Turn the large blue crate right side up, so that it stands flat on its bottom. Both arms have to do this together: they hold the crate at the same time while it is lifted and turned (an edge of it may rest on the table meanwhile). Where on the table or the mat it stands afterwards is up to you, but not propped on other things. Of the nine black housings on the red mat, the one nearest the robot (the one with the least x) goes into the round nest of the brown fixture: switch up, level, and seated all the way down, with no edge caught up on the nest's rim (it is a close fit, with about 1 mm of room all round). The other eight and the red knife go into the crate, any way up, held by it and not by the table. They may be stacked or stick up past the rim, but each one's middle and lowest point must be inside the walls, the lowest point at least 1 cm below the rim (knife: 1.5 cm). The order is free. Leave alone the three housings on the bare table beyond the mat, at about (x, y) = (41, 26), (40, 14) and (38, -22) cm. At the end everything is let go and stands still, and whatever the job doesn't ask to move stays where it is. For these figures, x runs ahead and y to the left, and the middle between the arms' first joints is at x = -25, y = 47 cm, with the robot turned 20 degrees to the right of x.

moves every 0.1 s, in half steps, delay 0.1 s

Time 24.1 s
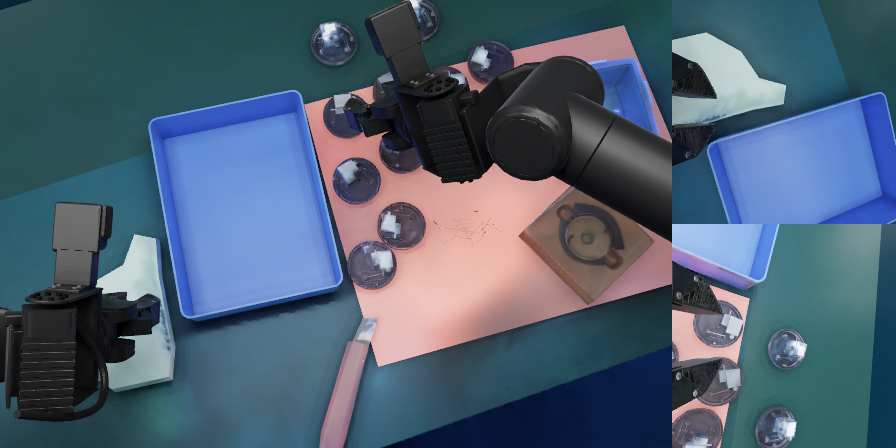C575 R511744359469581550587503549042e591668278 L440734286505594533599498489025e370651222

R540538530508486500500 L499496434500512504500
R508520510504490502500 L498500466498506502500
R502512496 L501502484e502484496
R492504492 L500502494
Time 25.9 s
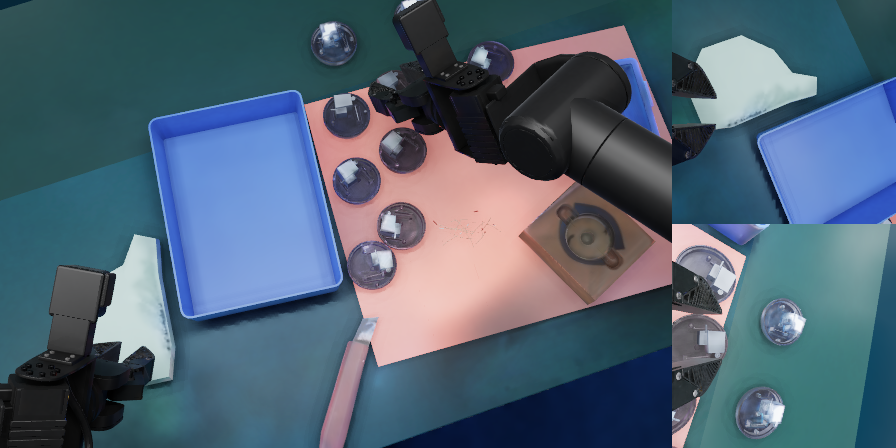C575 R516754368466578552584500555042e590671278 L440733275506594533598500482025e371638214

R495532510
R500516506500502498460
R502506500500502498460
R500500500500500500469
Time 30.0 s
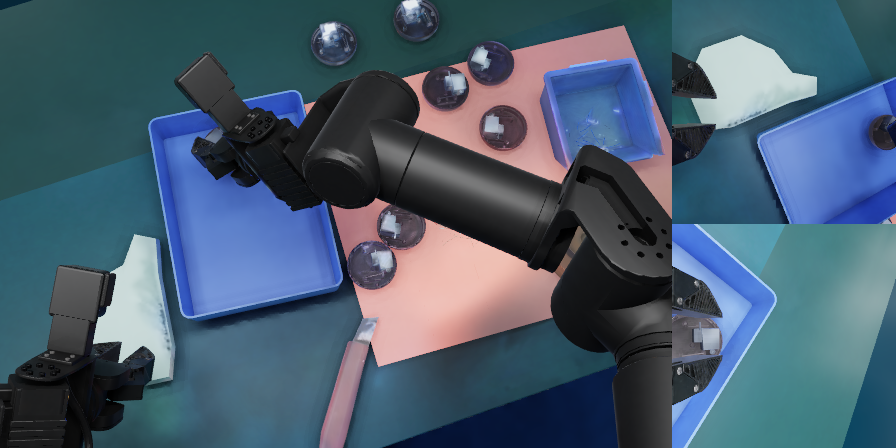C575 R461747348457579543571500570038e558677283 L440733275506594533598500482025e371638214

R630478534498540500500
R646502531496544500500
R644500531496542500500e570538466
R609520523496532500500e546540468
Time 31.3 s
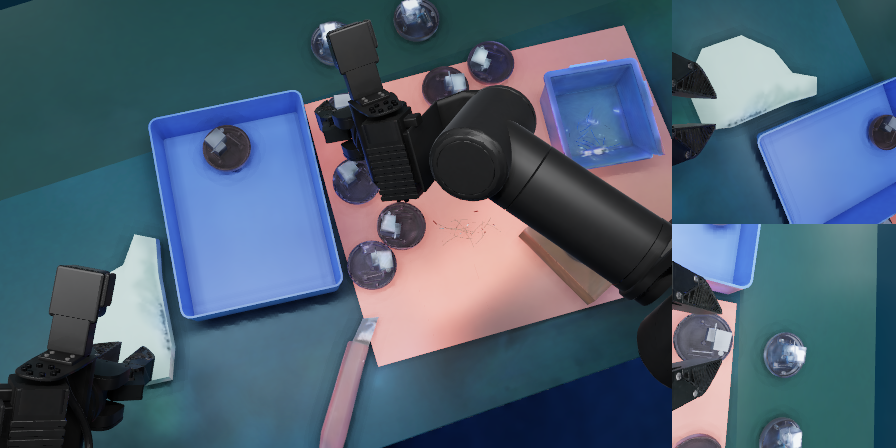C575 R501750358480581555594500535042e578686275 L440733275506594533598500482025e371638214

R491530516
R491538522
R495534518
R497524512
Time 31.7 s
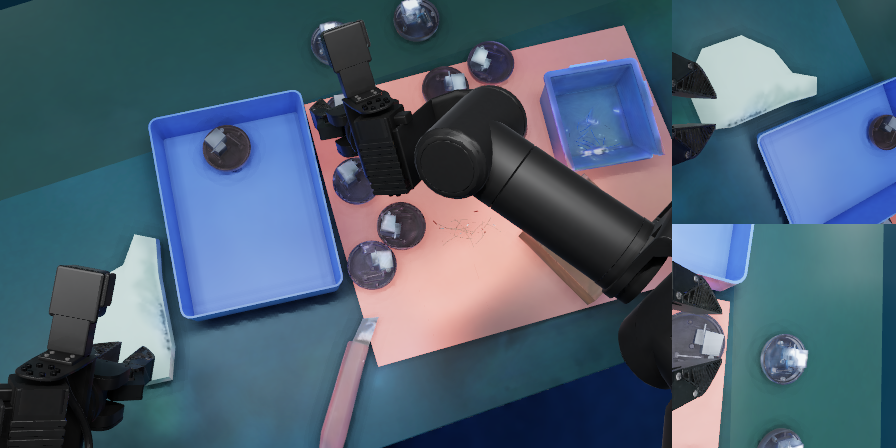C575 R499757362479581555594500535042e574687276 L440733275506594533598500482025e371638214

R498510506500500500460
R500502502500500500460
R502500502500500500469
R500500500500500500475
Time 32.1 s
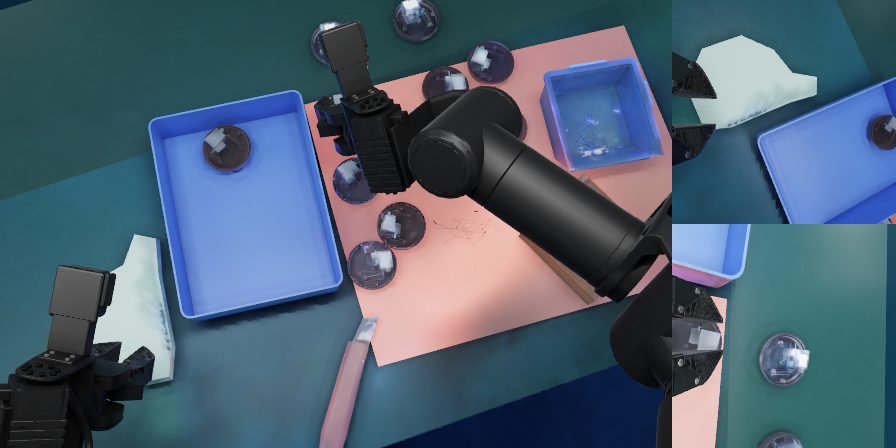C575 R499759363479581555594500535026e573687276 L440733275506594533598500482025e371638214

R500500500500500500475
R500500500500500500475
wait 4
R500476500
R500454500
R492408502
R486380499502496502490
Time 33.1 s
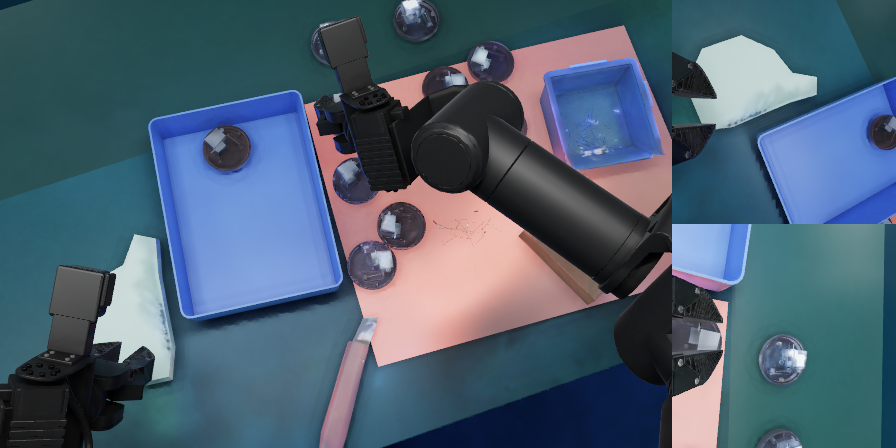C575 R499754362480582554594500535026e573685277 L440733275506594533598500482025e371638214

R445372479504484502490
R416380458504478502490
R381420434502470502490e453490514
R372456428502466502490e440500511
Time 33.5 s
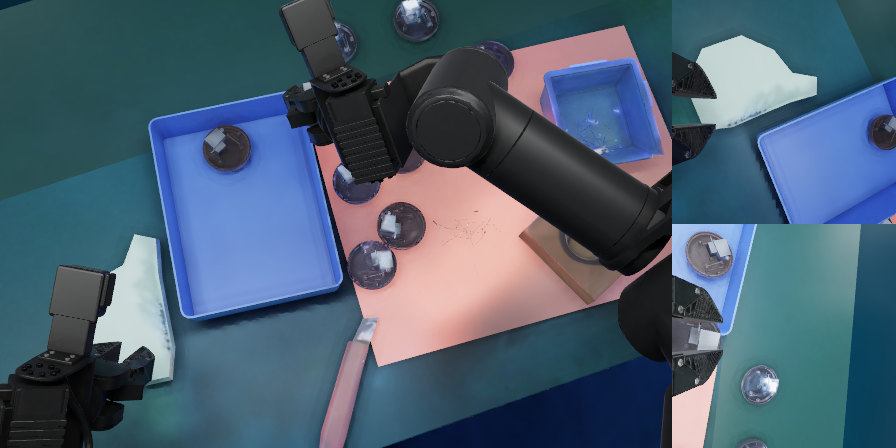C575 R487732355474582552589500545026e571679281 L440733275506594533598500482025e371638214

R366512419500464502490
R370548420502464500490
R394582427500470500490
R417600440498478500490
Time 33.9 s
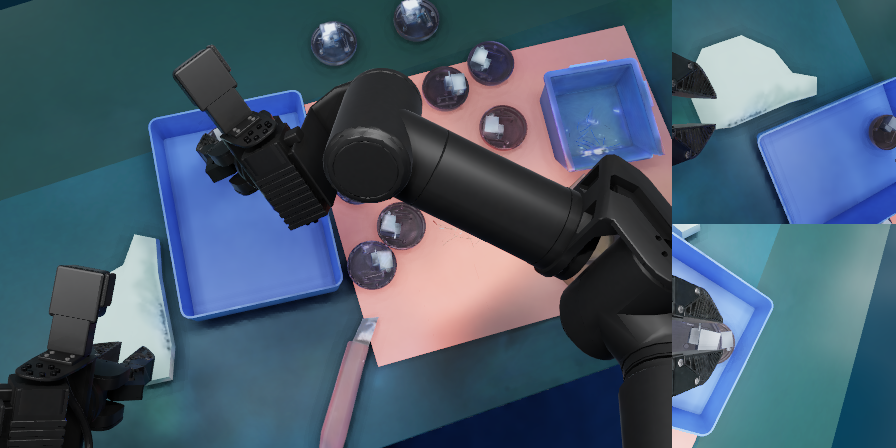C575 R461735339461580545575500566026e559681281 L440733275506594533598500482025e371638214

R456598466498488498490
R479586481498494498490
R498558496
R500538494
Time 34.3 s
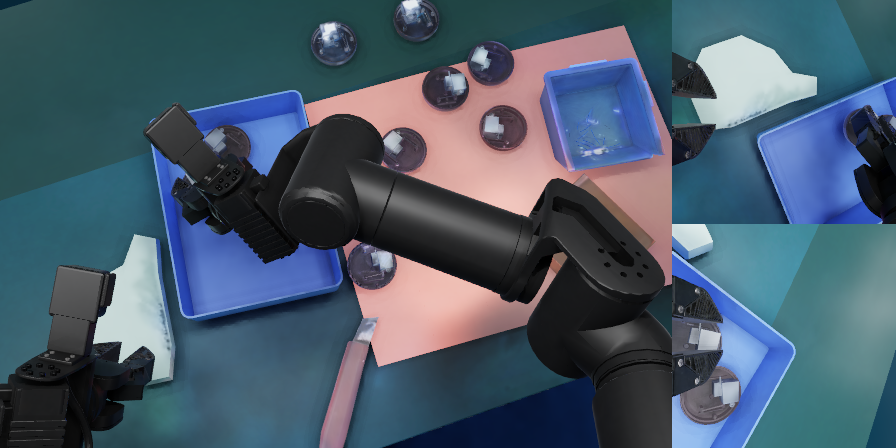C575 R452753334458581541569500572026e553686279 L440733275506594533598500482025e371638214

R498514498500500500514
R500504498500500500509
R498480500500500502507
R498460500
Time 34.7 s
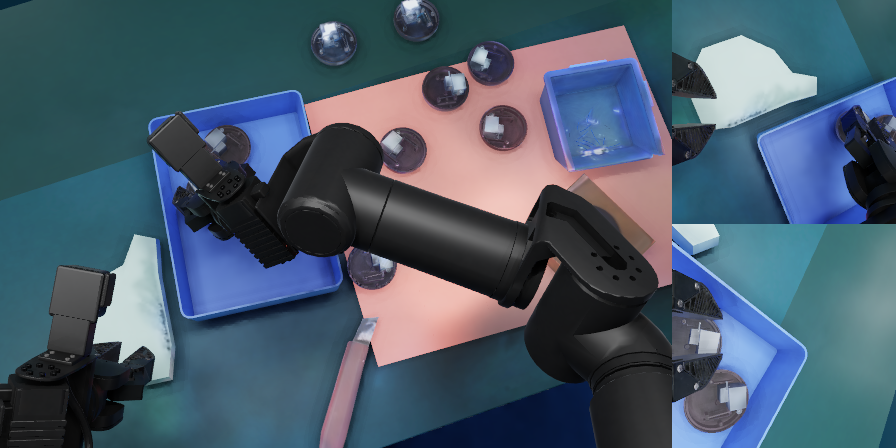C575 R452756333458581540569500572033e553687278 L440733275506594533598500482025e371638214

R520432497502508500500
R540416494502516500500e540490506
R577444480500532502509e567522485
R611474472502544502509
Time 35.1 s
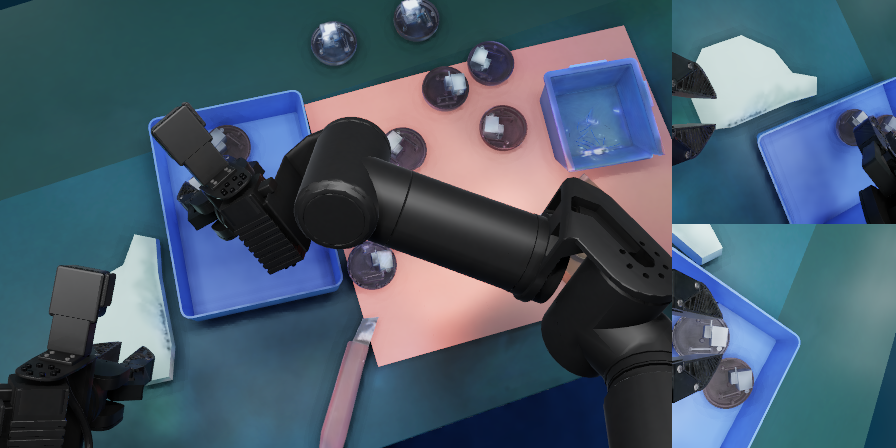C575 R459744331463581545576499565035e559687278 L440733275506594533598500482025e371638214

R626502454498548502507
R628504450498550504500
R630506449498550504500
R634508449498550502500
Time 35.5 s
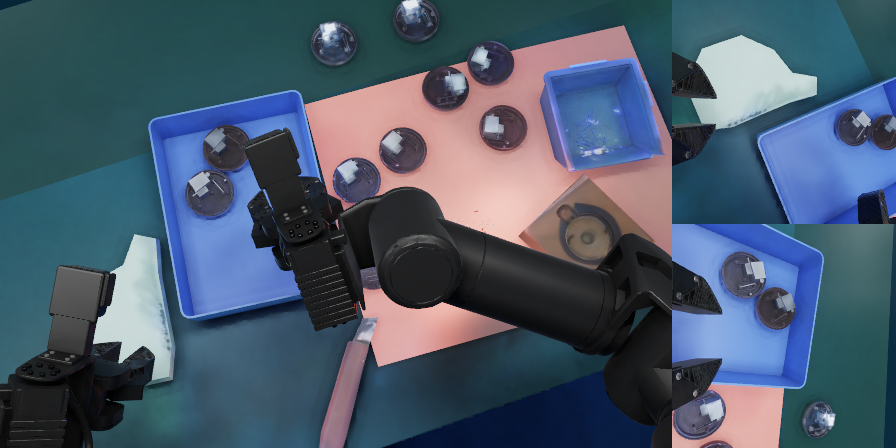C575 R485742324481580556594499533042e576697268 L440733275506594533598500482025e371638214

R624524454498548502500
R614544456498544502500
R582542466498530498500
R555526483502516496500e539454518
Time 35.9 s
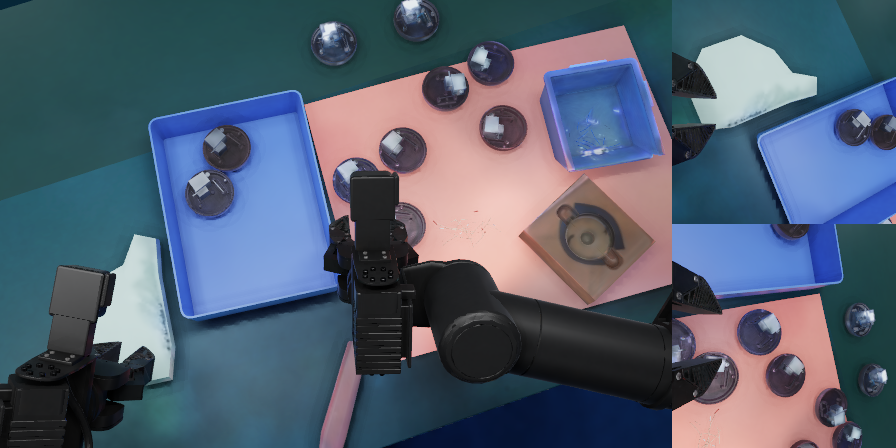C575 R510748315499581558600501499042e591699259 L440733275506594533598500482025e371638214

R524506497504506498500e514482505
R508502498
R498496500
R500496502
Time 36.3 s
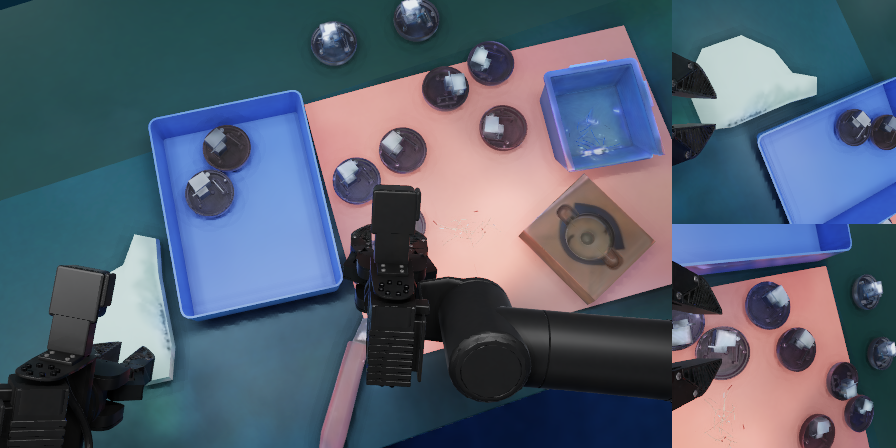C575 R515750314504581559600500494042e595694261 L440733275506594533598500482025e371638214

R500496502
hold
hold
R499508510
R499516518
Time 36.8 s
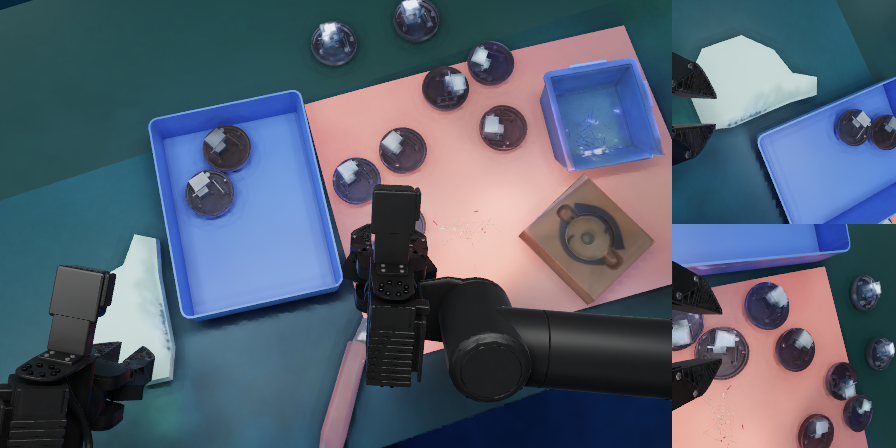C575 R515750314503581559600500494042e595694261 L440733275506594533598500482025e371638214

R501530526
R500538532
R501536524
R503530512
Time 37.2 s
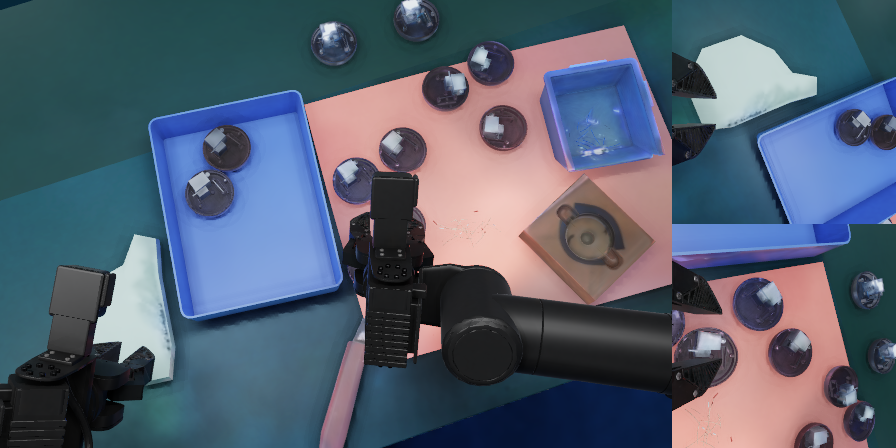C575 R514756320503580559600500494042e594694261 L440733275506594533598500482025e371638214

R502518504498500500460
R500510498498500500460
R500504498500500500469
R500504498500500500476
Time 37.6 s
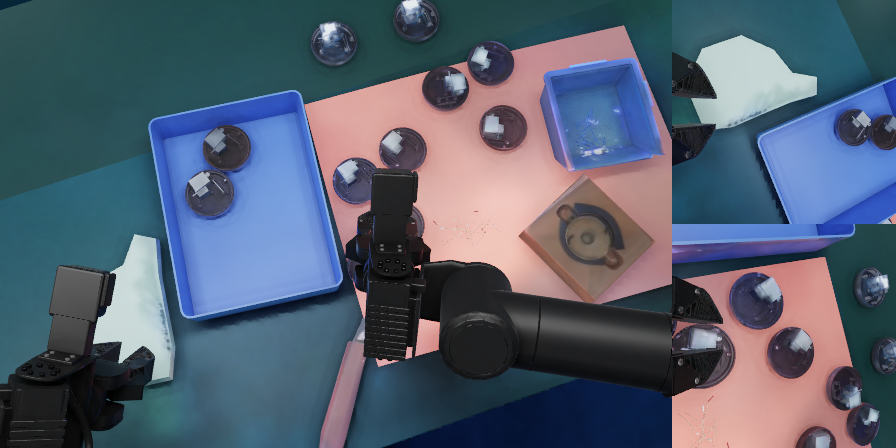C575 R515758321503580559600500494025e593694261 L440733275506594533598500482025e371638214

R500504496498500500476
R500504496498500500476
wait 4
R500480498
R498458500
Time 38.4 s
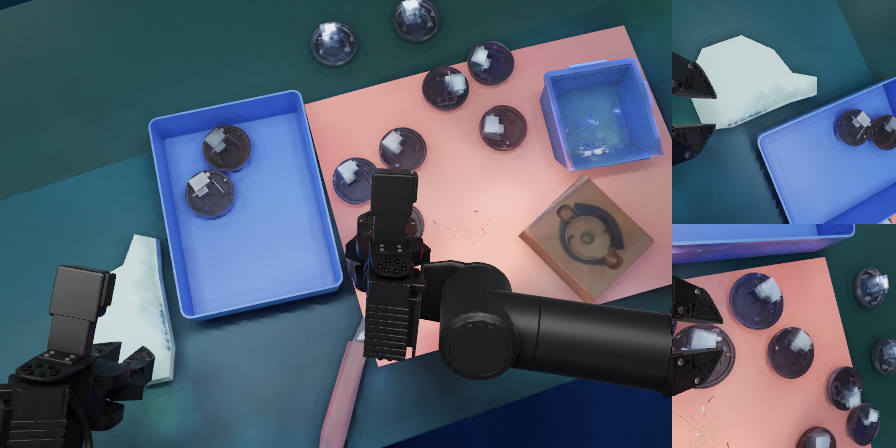C575 R515758320503581558600500494025e593694262 L440733275506594533598500482025e371638214

R475414523504490500490
R456386540504482502490
R415404570506468504490
R390438590508458502490
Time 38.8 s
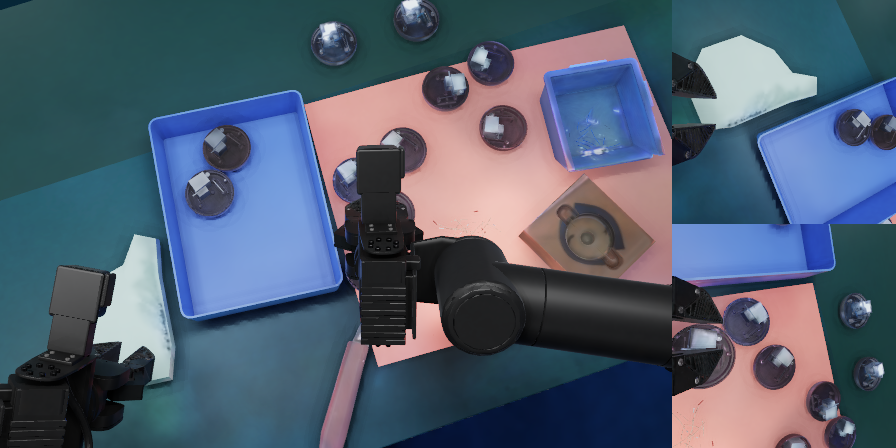C575 R508745323497582557600500505025e590688268 L440733275506594533598500482025e371638214

R383466596506456500490
R381478596504456500490
R398486583504462498490
R414484574506466498490
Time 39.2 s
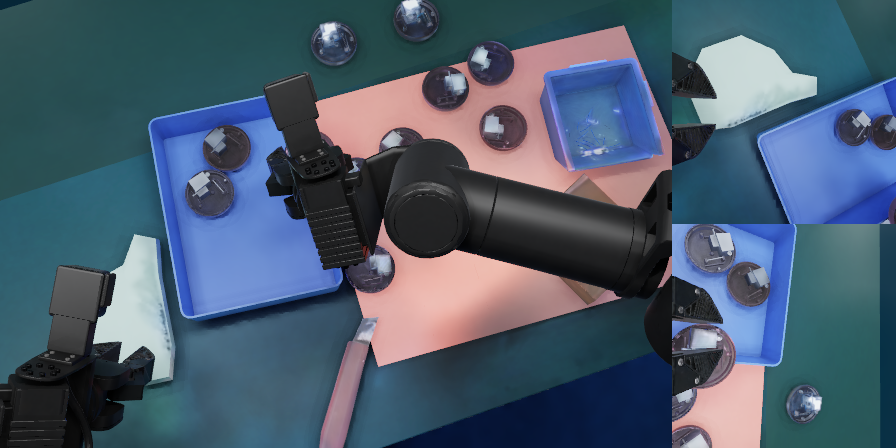C575 R483741340477582553593502537025e576679280 L440733275506594533598500482025e371638214

R448488549504480498490
R480490531504492498490e472492507
R493520514e488514497
R496546506
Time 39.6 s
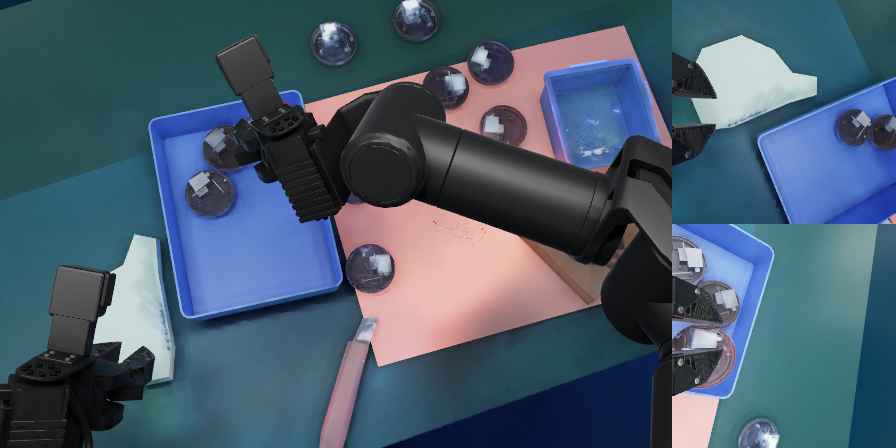C575 R473740348471581551587500549025e566674284 L440733275506594533598500482025e371638214

R500566500
R502574498
R502556498
R502534498
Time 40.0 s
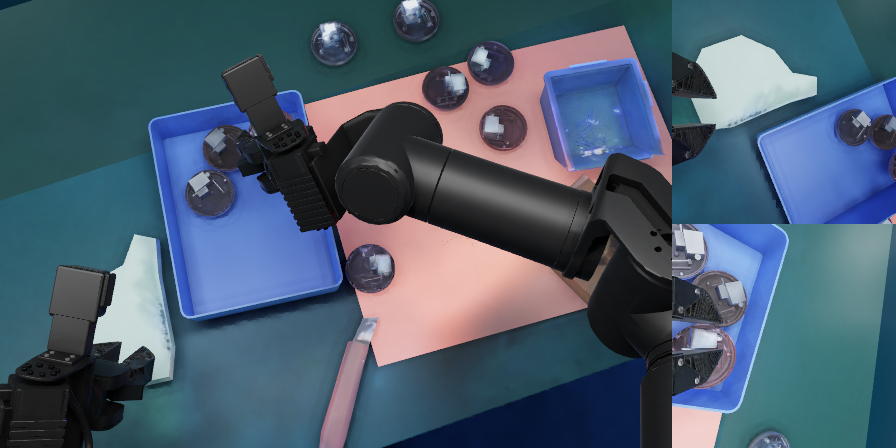C575 R473753348471581551587500550025e564679282 L440733275506594533598500482025e371638214

R498510504502500500514
R498502504502500500510
R500470504502500500508
R502442504
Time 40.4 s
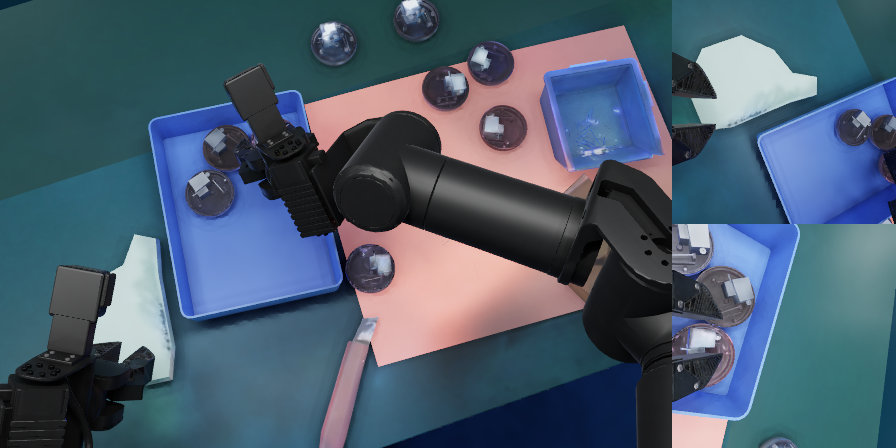C575 R473756347471581551587500549033e565680281 L440733275506594533598500482025e371638214

R532420506502496502509
R566418505502490502509
R620448504502484498507
R650474498500480498500e630480463
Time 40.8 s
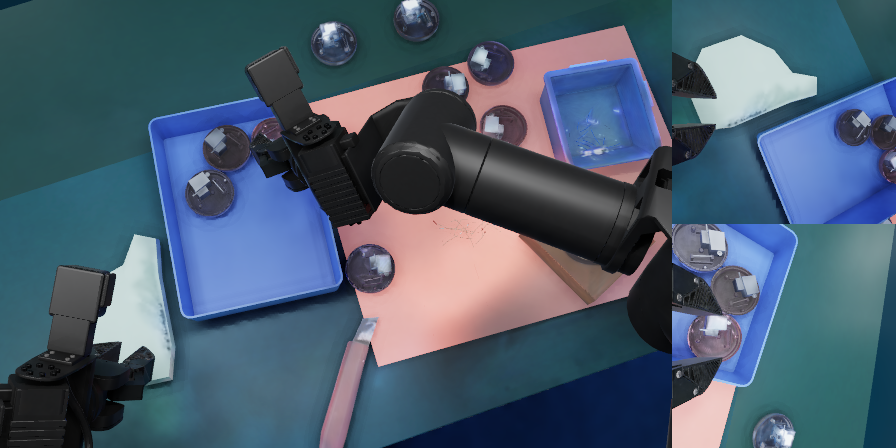C575 R483744346468582548584501555041e575675281 L440733275506594533598500482025e371638214

R664508498500482496500e625492446
R656530494498482498500
R614536490498486496500
R580530496500494496500
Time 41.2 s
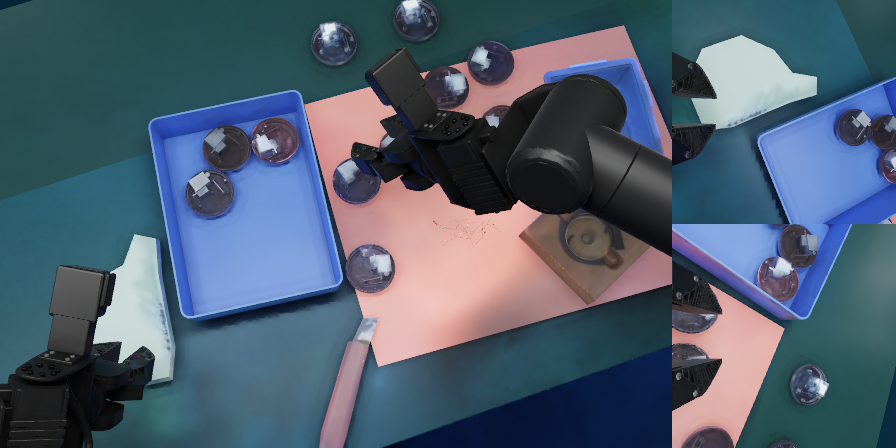C575 R513747345463583541575501566042e598671273 L440733275506594533598500482025e371638214

R530514495
R512504501
R498496502
R498496504
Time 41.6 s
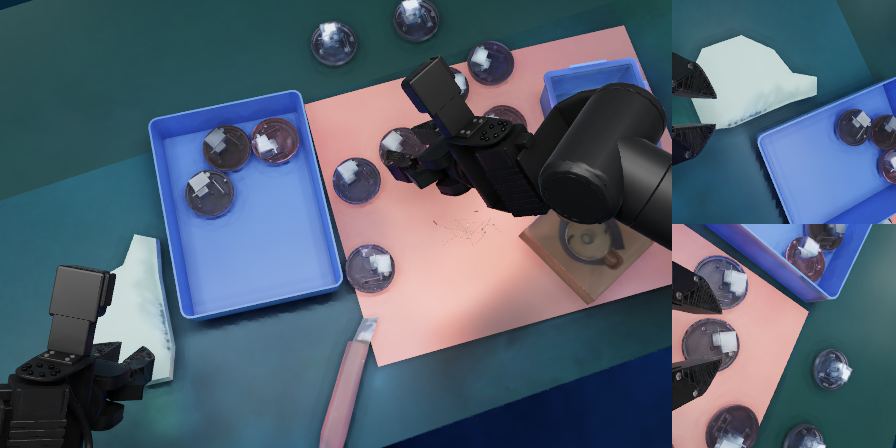C575 R520750344463584540574500568042e603671269 L440733275506594533598500482025e371638214

R498496504
R498496504
R498496502
R500498502
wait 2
R494508506
R489518513
R483534517
R483544519
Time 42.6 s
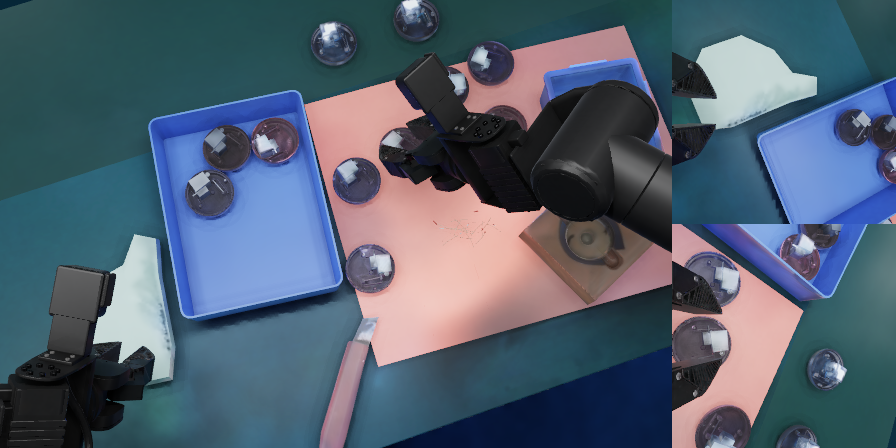C575 R518752346462583541573500568042e601671270 L440733275506594533598500482025e371638214

R487542511
R492534504
R498520500500500500460
R502510498500500500460
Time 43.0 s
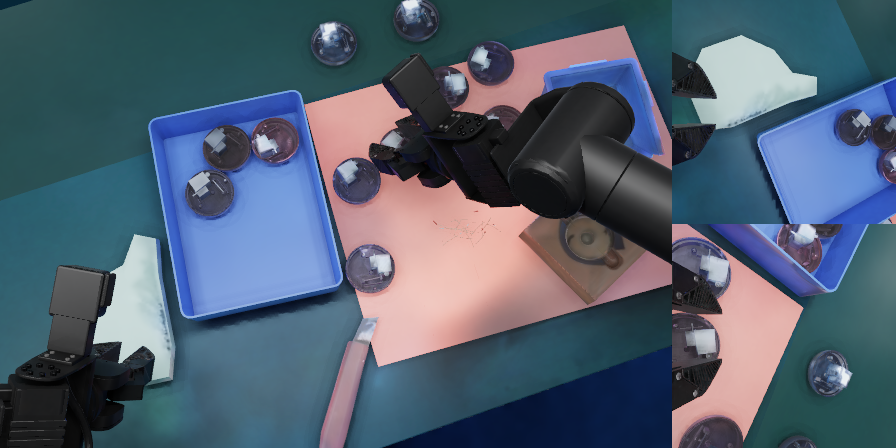C575 R515758349462583541573500568037e597674272 L440733275506594533598500482025e371638214

R502506496498500500469
R502506498498500498478
R502504498498500498478
R504504498500500500478
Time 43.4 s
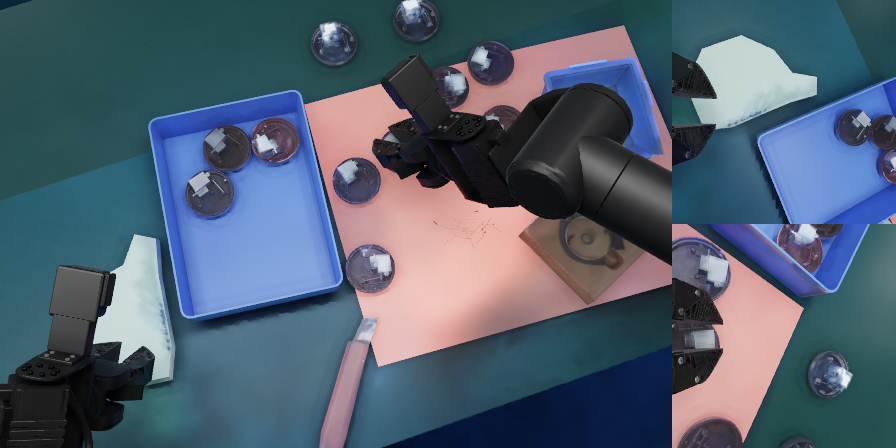C575 R515758349462583541573500568023e597675272 L440733275506594533598500482025e371638214

R504504498
R502504498
R502504498
R502504498
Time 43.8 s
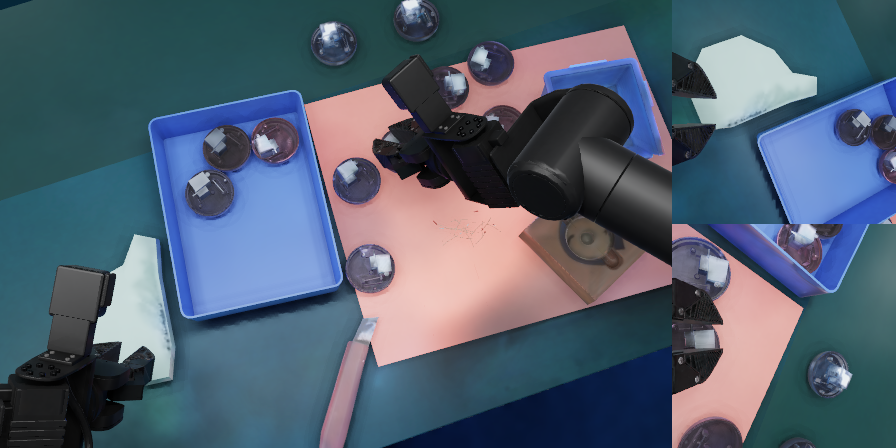C575 R515758349462583541573500568023e597674272 L440733275506594533598500482025e371638214

R502504498
R502504498
R502504498
R502504498
R502504498
R502504498
R502504498
R502504498
R502504498
R502480498
R502456498
R470410498
R436372499
R385392490504500504490
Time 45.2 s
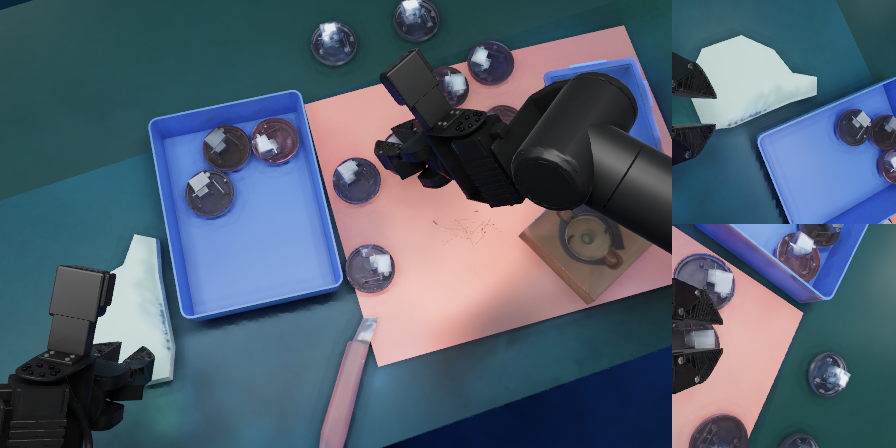C575 R513750346464585539574500567023e596672274 L440733275506594533598500482025e371638214

R359428481504502504490e412524536
R340466466502500504490e391546531
R338486462500502506490
R362524465
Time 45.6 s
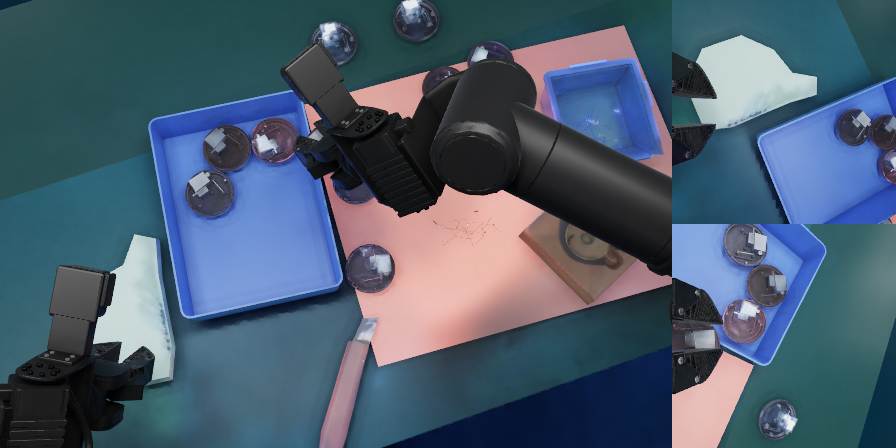C575 R487738341465584542575499566023e580675280 L440733275506594533598500482025e371638214

R389552474500502504490
R439574483
R469574490
R494554498
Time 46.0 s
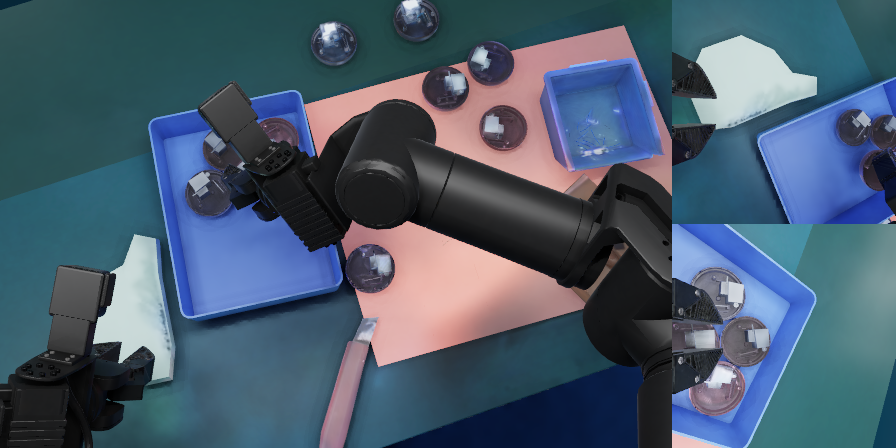C575 R469750337464583542576500565023e565682280 L440733275506594533598500482025e371638214

R494532498
R494506504500500502514
R494496502500500502512
R496472502500502502510
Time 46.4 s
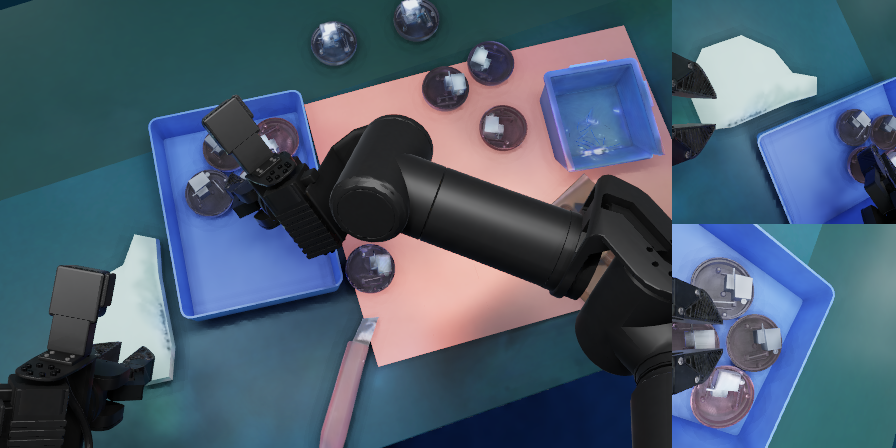C575 R469756336465584542576500565027e564684279 L440733275506594533598500482025e371638214

R496444502
R521426519504508504509
R550426534504516504509
R595454549504528502507
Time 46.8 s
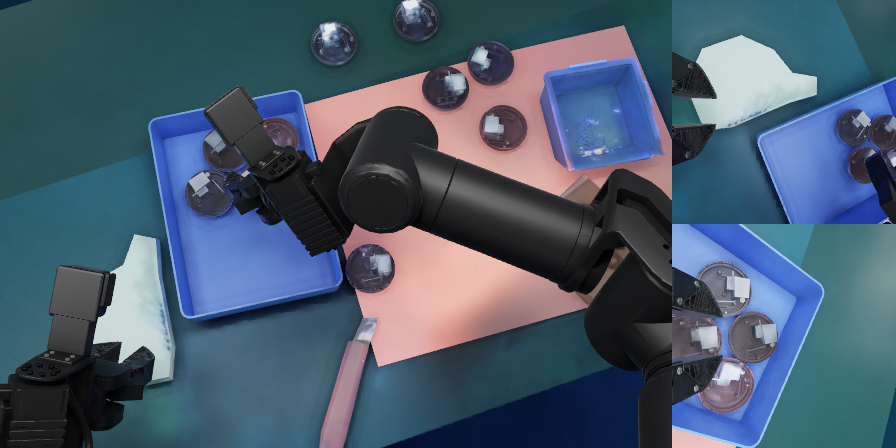C575 R472749337467584543579500562038e567683279 L440733275506594533598500482025e371638214

R623474560506538504500
R643490561504542504500
R643494557502542504500e566524463
R641490561502542504500e556524461
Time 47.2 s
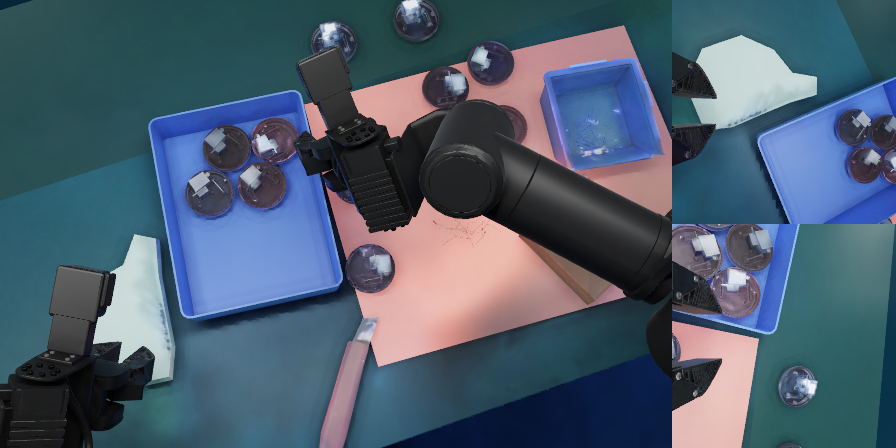C575 R499745348479583552592498539042e581684275 L440733275506594533598500482025e371638214

R641494557502542504500
R639506559504542504500
R633520555504538504500
R596524539502528502500
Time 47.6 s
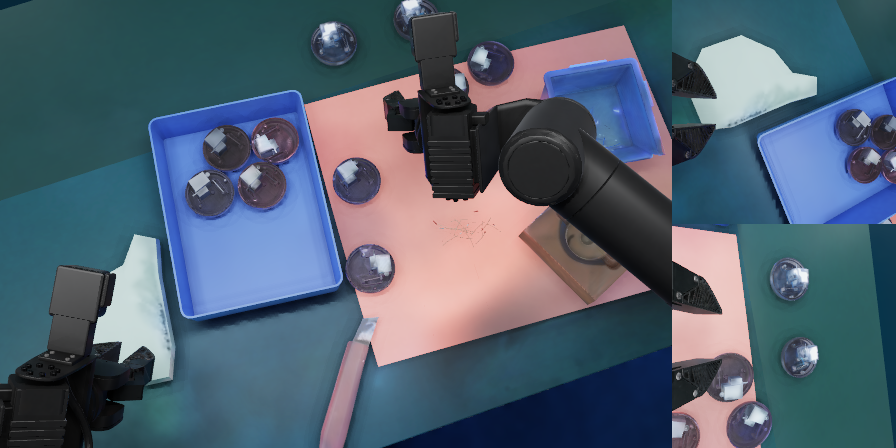C575 R527747359494582558599499511042e591687269 L440733275506594533598500482025e371638214

R563520527502518502500e505518484
R523506515502508504500e498516490
R504500506
R494490506
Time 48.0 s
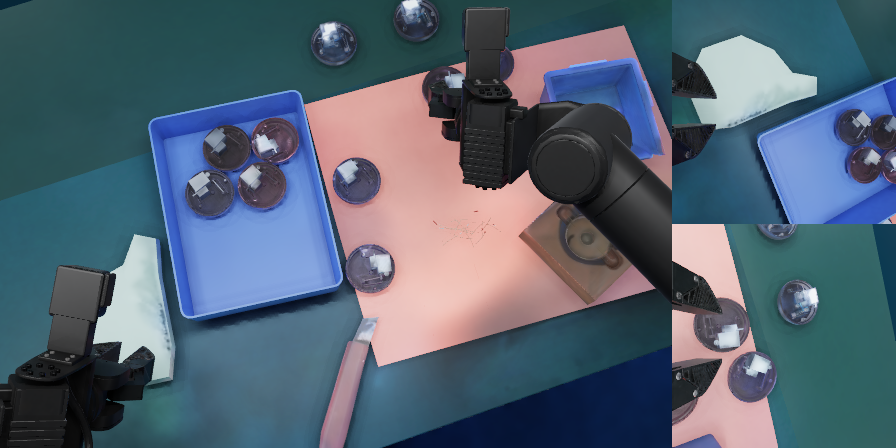C575 R539751363501581558600499500042e593689266 L440733275506594533598500482025e371638214

R496490506
R498490506
R498490506
R498492504
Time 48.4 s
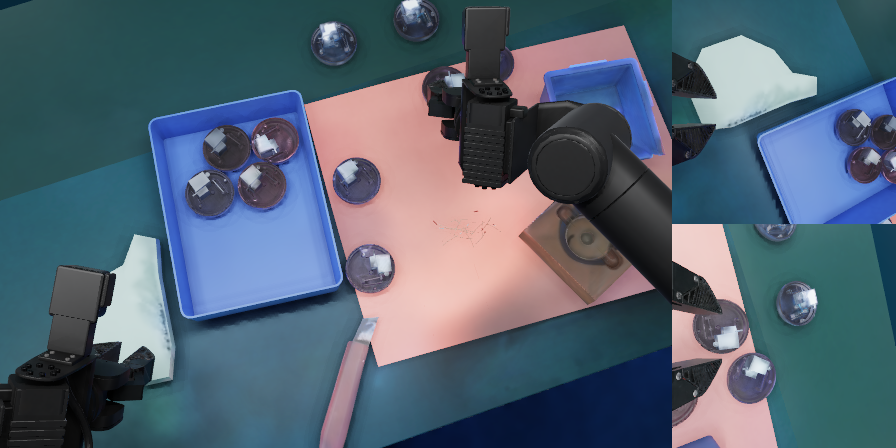C575 R539751363500581558600500500042e593689266 L440733275506594533598500482025e371638214

R498494502
R498496502
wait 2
R501506510500498500500
R499516520500496500500
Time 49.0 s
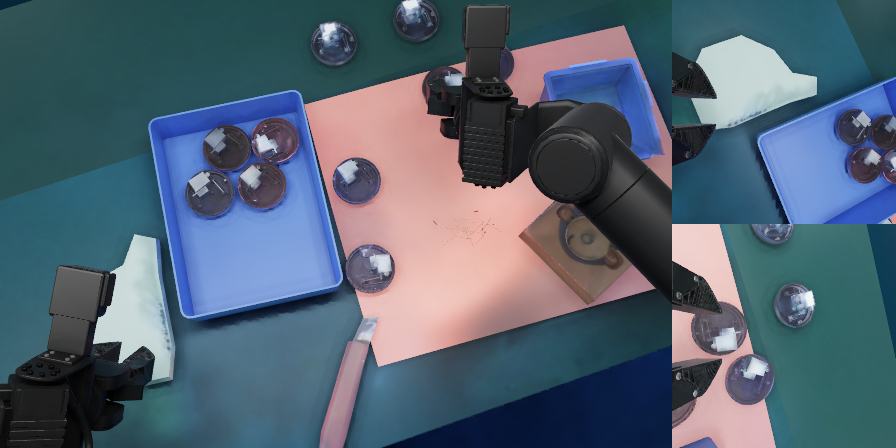C575 R538751364499581559600501500042e593689266 L440733275506594533598500482025e371638214

R499530528500492498500
R498540530500490498500
R501536520
R501530510
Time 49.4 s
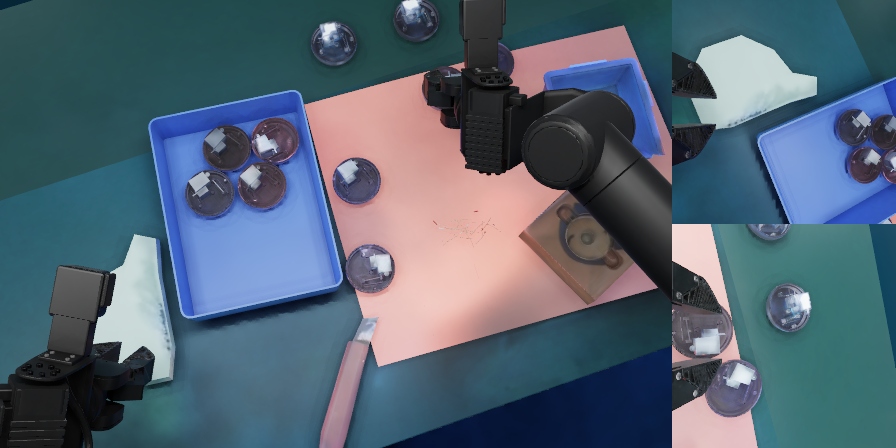C575 R538756370496581559600501505042e590688268 L440733275506594533598500482025e371638214

R498516504500500498460
R500506500500500498460
R500502500500500500469
R500502500500500500476
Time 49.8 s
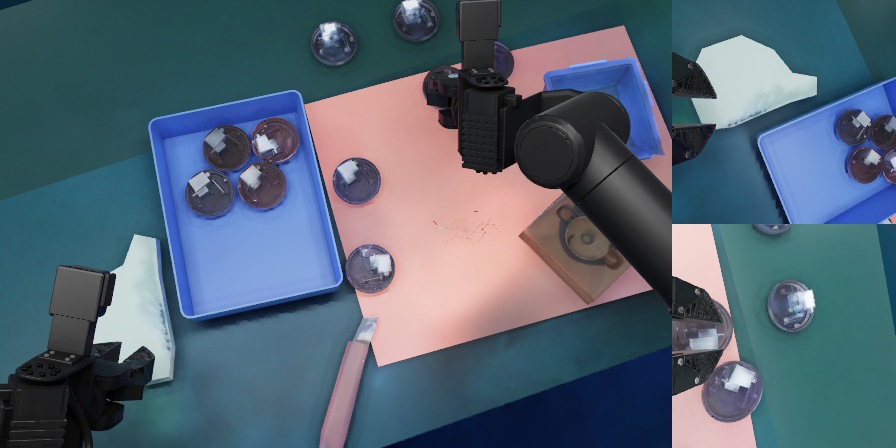C575 R538759371497581559600500505025e588689269 L440733275506594533598500482025e371638214

R500502500500500500476
R502502500500500498476
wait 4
R500476500
R498450498
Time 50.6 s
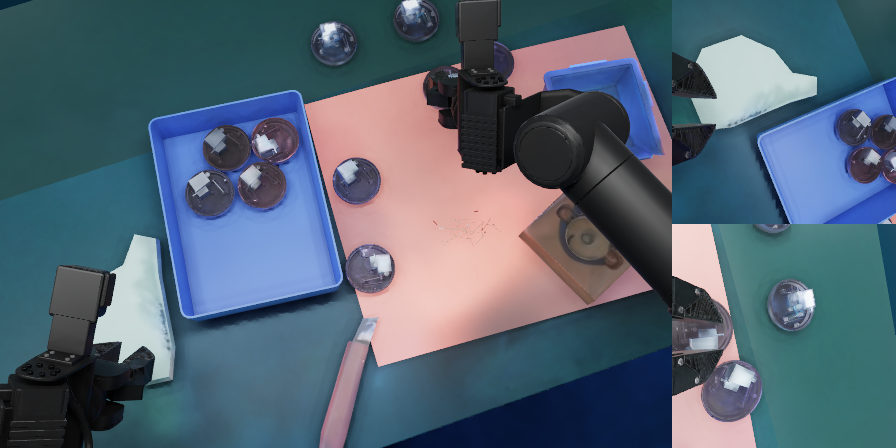C575 R538759370497581559600499505025e589688269 L440733275506594533598500482025e371638214

R471404487500494502490
R448376471502486502490
R409372446504476502490
R384386426502470502490e482500509
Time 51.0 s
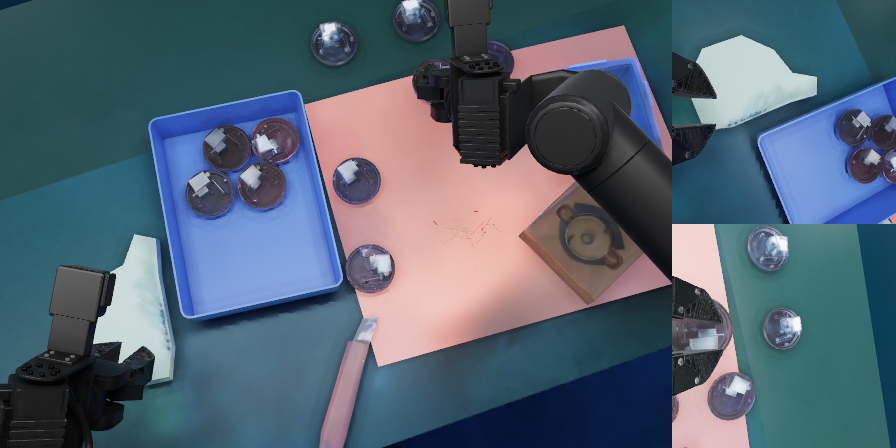C575 R531741364494582557599499512025e590685271 L440733275506594533598500482025e371638214

R366430415502464502490e464518508
R363468413502464504490
R367496405498466502490
R365500405498466502490
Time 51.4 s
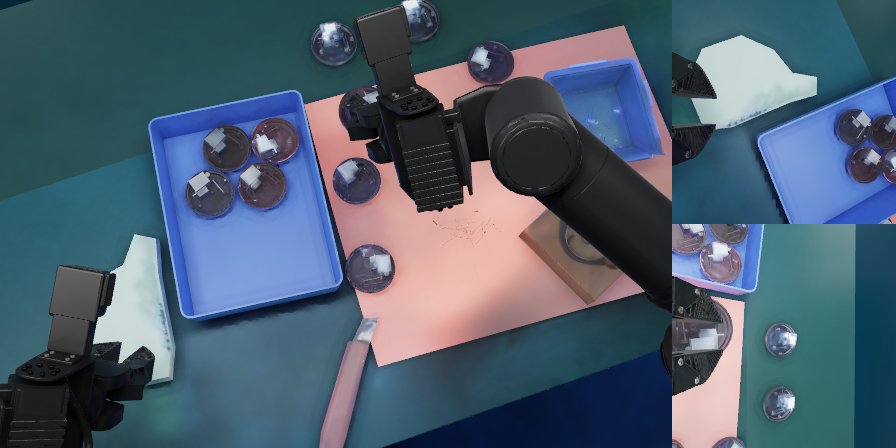C575 R505728348480581555594499535025e584687272 L440733275506594533598500482025e371638214

R365524403500464502490
R367546403500464500490
R387580412498470500490
R404602425498474500490
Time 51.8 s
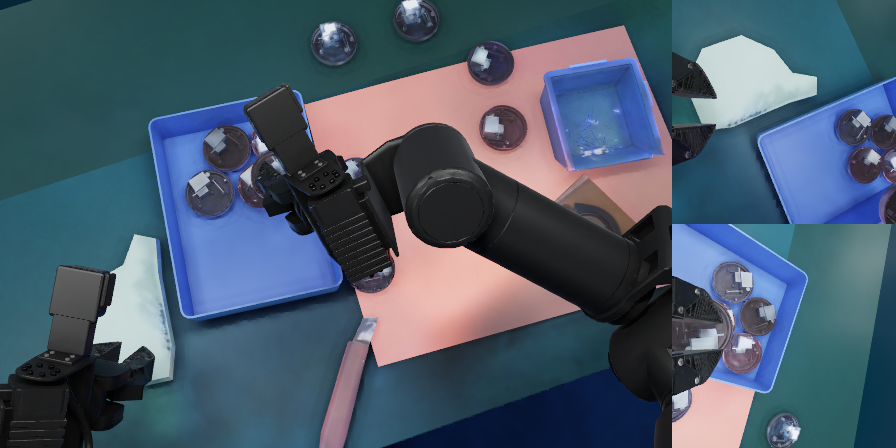C575 R478734330467580549582499557025e573692273 L440733275506594533598500482025e371638214

R447606451496486498490
R477592473496494500490
R496564490
R501544490
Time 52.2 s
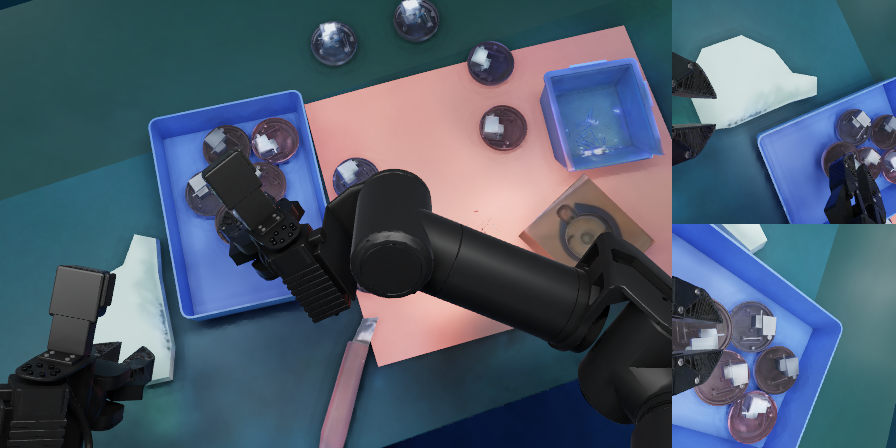C575 R468752322462581545577500564025e568698269 L440733275506594533598500482025e371638214

R500518496500500500514
R502508498500500500510
R500480500500500500508
R502458498
